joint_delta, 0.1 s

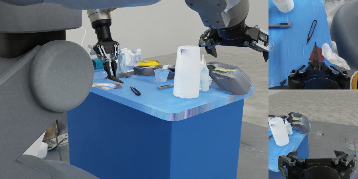R joints -112 77 73 135 20 -32 -37, 299 -345 165, 79 18 -58, 23 -97 0, 103. L joints 2 -34 51 -99 -9 21 61, 383 148 32, -8 -36 -93, -97 25 -1, 17. Camera -372 -649 295, 71 65 -27, 68 -74 0

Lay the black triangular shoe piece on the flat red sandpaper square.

L505496503507502496494483
